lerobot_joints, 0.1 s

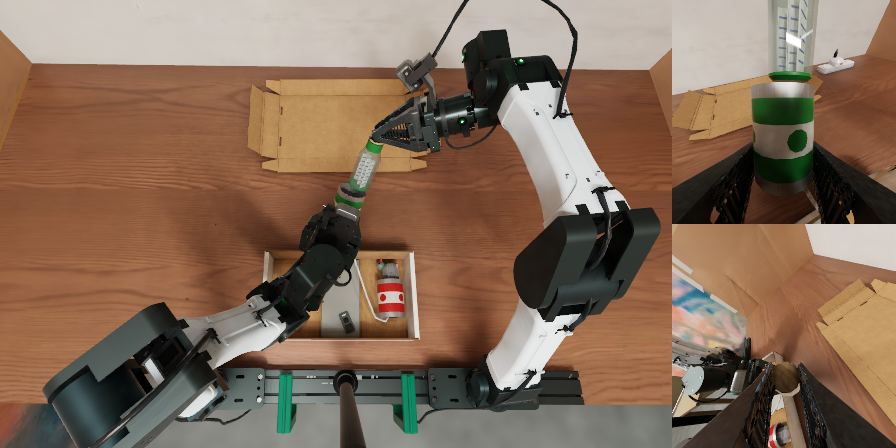R joints 6 118 109 -70 -67 -42, 405 -50 261, -3 92 -38, 81 -20 -55, 26. L joints -50 90 24 43 -25 -8, 310 7 123, 87 -35 -34, -39 -92 -4, 52. Camera 65 30 790, 32 -1 -95, 0 -100 1
{"right_j1.pos": 6.3, "right_j2.pos": 118.5, "right_j3.pos": 108.8, "right_j4.pos": -70.2, "right_j5.pos": -67.5, "right_j6.pos": -42.3, "right_grip.pos": 27, "left_j1.pos": -50.1, "left_j2.pos": 89.5, "left_j3.pos": 24.4, "left_j4.pos": 43.5, "left_j5.pos": -25.0, "left_j6.pos": -7.6, "left_grip.pos": 55}

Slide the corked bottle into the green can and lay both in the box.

{"right_j1.pos": 6.2, "right_j2.pos": 118.3, "right_j3.pos": 110.6, "right_j4.pos": -71.4, "right_j5.pos": -68.8, "right_j6.pos": -43.2, "right_grip.pos": 16, "left_j1.pos": -50.1, "left_j2.pos": 89.5, "left_j3.pos": 24.4, "left_j4.pos": 43.5, "left_j5.pos": -25.0, "left_j6.pos": -7.5, "left_grip.pos": 42}
